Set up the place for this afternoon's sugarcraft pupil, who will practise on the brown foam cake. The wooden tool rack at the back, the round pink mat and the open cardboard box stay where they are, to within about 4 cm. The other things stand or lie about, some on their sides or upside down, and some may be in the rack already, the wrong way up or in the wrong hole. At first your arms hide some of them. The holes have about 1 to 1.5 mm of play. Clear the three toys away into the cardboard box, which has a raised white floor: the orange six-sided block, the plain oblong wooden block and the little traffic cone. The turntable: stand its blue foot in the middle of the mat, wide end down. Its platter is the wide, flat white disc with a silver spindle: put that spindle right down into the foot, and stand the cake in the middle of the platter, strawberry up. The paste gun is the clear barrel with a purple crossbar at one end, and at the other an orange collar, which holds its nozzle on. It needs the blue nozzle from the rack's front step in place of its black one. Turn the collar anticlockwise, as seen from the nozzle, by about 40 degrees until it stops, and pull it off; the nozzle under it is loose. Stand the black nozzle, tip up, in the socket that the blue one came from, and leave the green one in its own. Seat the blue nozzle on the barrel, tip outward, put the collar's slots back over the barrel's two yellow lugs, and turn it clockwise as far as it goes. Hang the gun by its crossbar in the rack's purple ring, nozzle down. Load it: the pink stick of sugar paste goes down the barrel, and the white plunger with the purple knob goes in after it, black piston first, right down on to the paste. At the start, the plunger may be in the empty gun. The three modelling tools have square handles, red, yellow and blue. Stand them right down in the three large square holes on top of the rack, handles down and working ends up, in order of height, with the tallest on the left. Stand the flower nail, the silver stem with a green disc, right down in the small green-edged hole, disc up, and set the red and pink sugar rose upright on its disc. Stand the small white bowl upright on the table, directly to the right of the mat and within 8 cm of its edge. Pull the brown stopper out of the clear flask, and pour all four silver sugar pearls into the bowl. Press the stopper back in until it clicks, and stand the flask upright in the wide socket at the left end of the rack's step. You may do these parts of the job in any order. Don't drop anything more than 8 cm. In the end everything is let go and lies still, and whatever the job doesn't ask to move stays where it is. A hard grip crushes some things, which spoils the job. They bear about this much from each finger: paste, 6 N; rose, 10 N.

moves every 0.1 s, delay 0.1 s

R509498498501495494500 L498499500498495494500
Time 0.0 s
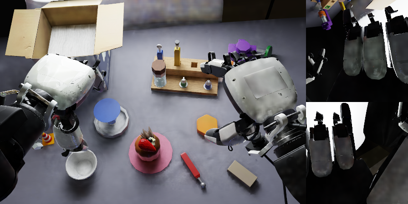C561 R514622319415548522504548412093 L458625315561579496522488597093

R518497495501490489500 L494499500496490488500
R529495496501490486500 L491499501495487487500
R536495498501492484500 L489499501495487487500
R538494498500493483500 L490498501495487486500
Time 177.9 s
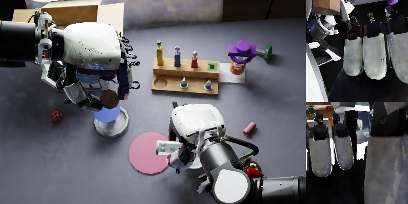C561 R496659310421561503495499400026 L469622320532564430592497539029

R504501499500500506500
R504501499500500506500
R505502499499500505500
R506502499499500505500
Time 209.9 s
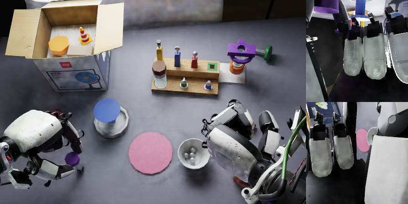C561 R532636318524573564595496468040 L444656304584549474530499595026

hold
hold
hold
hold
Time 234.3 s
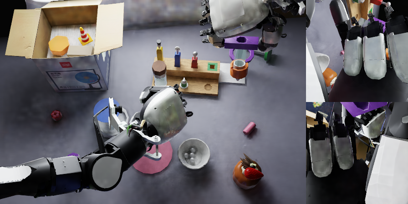C561 R529619346503595468597489478059 L483658331500599514583492555023

R483496476491500497490 L496492493491496492500
R481495475490500497490 L495491494492496492500
R481496470487502496490 L496492491490495491500
R484496476490500497490 L496492493492496493500
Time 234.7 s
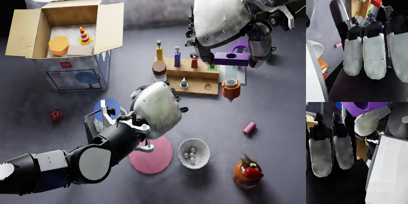C561 R524618336505587451595481476059 L482655328512599500579491561023

R483497474490500497490 L497492493491496492500
R482497470487502496490 L498492490489495490500
R485498476490501497490 L498493493492496492500
R484498475489500497490 L497493493492496492507
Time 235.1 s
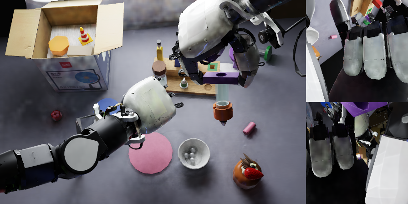C561 R518618326507577437593473477059 L481653324524596487574491567023

R483498470486502496490 L498493491490495491507
R485498475489501496490 L498493493492496493506
R491499486495498498490 L499493493491495491505
R497500496 L500492489488494489500
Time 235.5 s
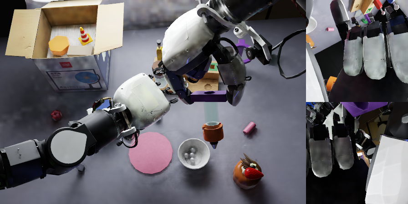C561 R512617317507567426591466478059 L481651321535591477568492573026

L499491489487493488507
L500490489486493487506
L500491489486494488506
L501492489486494488505
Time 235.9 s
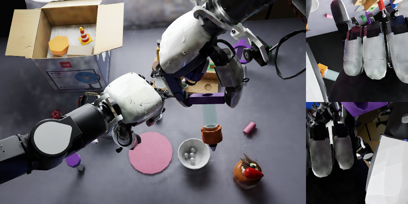C561 R512617316508566425592465480059 L482648315552577463561497579028

L501493489486493489507
L500493490486493489506
L502492490485493488506
L502493491485494489505
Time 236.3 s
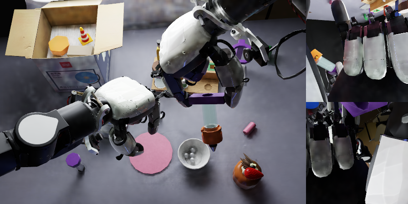C561 R512617316508566425592465480059 L483645310567558454554505584030

L502493490485494489506
L503494490485494489505
L503494490484494489506
L504495490484494489506
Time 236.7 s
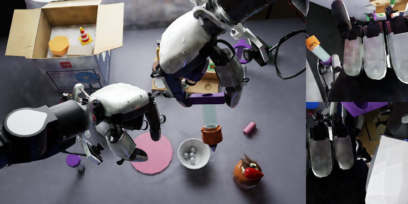C561 R512617316508566425592465480059 L485642305578536449548516586031

L503495491484494490505
L504495491484495490505
L504496491485495491507
L505497492484495491507
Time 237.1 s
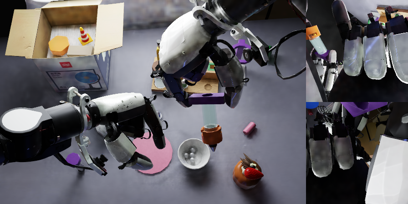C561 R512617316508566425592466480059 L487640300586512450545530584033

L506496491483495490506
L507496491484496491505
L507496491483496491505
L507497492484496491505
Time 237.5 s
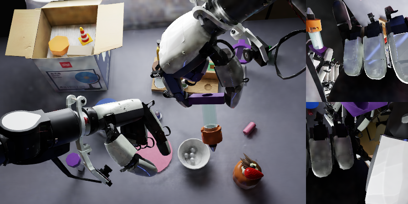C561 R512617316508566425592466480059 L490637296589489457544544579035

L507498492483496491506
L507497492482495490506
L507498492483496491505
L507497493483496491505
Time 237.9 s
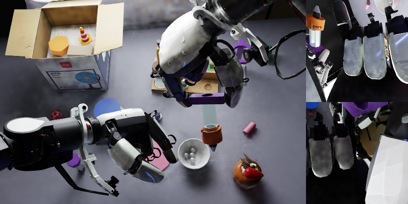C561 R512617316508566425592466480059 L493636293589468468545556569037

L508498494483496491506
L508498494482496491506
L508498494482496492506
L507498494483496492505
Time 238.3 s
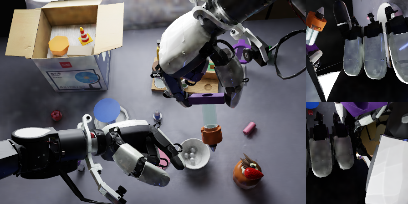C561 R512617316508566425592466480059 L496634290586451483549567556039

L507498494483496491505
L507498494482496491505
L508498495482496491507
L508498495483497491506
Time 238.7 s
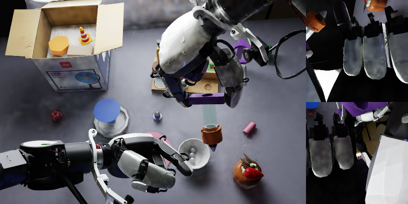C561 R512617316508566425592466480059 L499633288580440502554573542040

L508499495482497491506
L508499496482496491505
L507499497483496491505
L507498497482496491500
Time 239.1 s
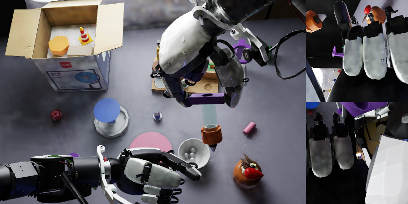C561 R512617316508566425592466480059 L502632286572434522561575526042

L507499497482497491505
L507499496483497491505
L508499496483497490505
L507498498482496490500
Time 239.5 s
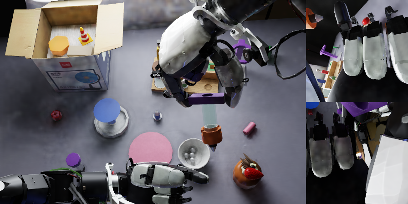C561 R512617316508566425592466480059 L504631285562434542569572511043

L507498498482497490500
L507499499482497490500
L507499498483497490500
L507499498482497490500
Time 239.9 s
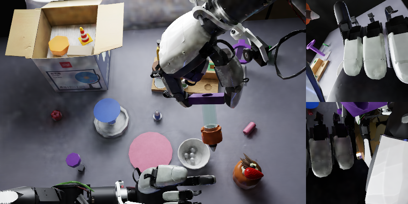C561 R512617316508566425592466480059 L506630286551440561577564498044

L507498499482497490500
L507498500483497490500
L506498500483497489500
L506499501483497489500
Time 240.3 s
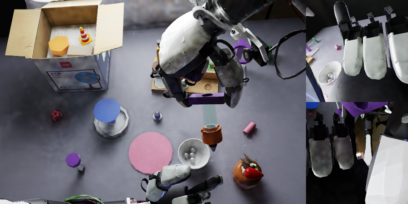C561 R512617316508566425592466480059 L508630286541451577585552488044

L506499501483497489500
L506498501483497489500
L505498502483497489500
L505498503482497489500
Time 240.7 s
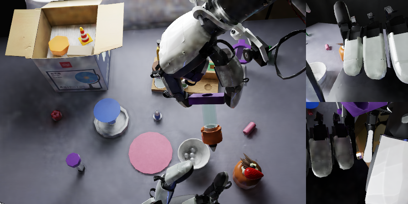C561 R512617316508566425592466480059 L510629287531467589592535481044

L505499504483497488500
L505499504484496488500
L505499505484496488500
L505498506483497487500
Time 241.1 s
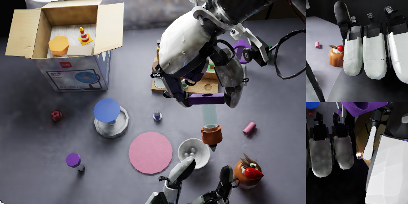C561 R512617316508566425592466480059 L512629289522485596597517480044

L505497507484497487500
L504497508485497487500
L504498509486497488500
L503498508488497490500
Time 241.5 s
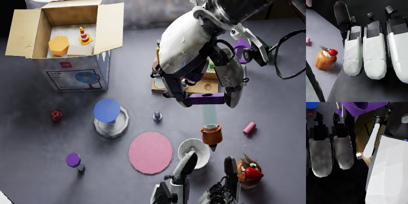C561 R512617316508566425592466480059 L513629293517504598599496483044

L502498507491497491500
L502499506492497492500
L502499507491498492500
L502499507491498492500
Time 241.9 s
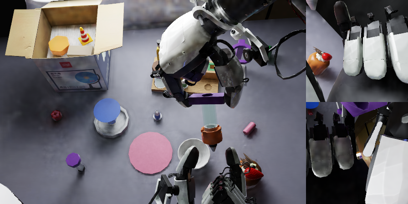C561 R512617316508566425592466480059 L514629296514517598598483489044

L501498506494498494500
L502499502497499496500
hold
hold
